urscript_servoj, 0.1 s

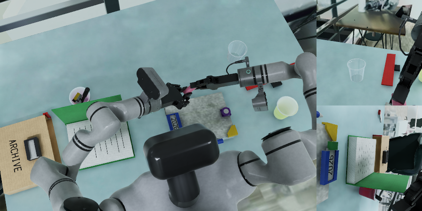R joints 3 82 -84 -83 -58 -82 -4, 308 -167 225, 27 90 -33, -6 36 93, 18. L joints -41 -112 110 109 124 65 -171, 301 -133 216, 20 -81 -55, -97 -26 4, 18. Camera -68 83 1194, 34 -12 -93, -32 -95 0
servoj([0.0546, 1.4367, -1.4687, -1.4548, -1.0170, -1.4269, -0.0730]) # right
rq_move(185) # right
servoj([-0.7197, -1.9515, 1.9165, 1.8986, 2.1644, 1.1337, -2.9770]) # left
rq_move(185) # left

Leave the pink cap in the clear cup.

servoj([0.0523, 1.4366, -1.4687, -1.4574, -1.0170, -1.4256, -0.0725]) # right
rq_move(255) # right
rq_move(131) # left
